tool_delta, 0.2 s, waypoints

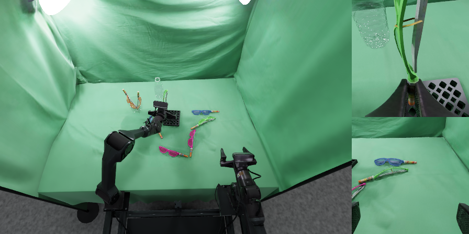R 266 877 351, -7 33 94, 100 2 6, 100. L -80 954 649, 18 52 84, 98 -1 -21, 9. Camera 1026, -1 85 53, 100 2 0

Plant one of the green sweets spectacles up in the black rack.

R500500500 L483500519501496500491
